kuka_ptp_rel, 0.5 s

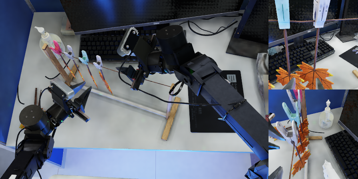R joints 37 102 102 -31 -31 -19, 368 70 310, 26 84 -47, 95 -31 -2, 49. L joints -1 57 21 31 35 3, 325 195 221, 80 -59 -11, -59 -80 4, 24. Camera 7 -19 987, 38 8 -92, 5 -100 -6

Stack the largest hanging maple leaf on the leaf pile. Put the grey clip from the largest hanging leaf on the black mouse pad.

R: PTP_REL {A1 3.17, A2 -0.47, A3 -2.26, A4 5.66, A5 2.11, A6 2.94}
R: GRIP(50.3)
L: PTP_REL {A1 -1.26, A2 1.82, A3 -0.38, A4 5.16, A5 0.42, A6 -1.26}
L: GRIP(24.4)
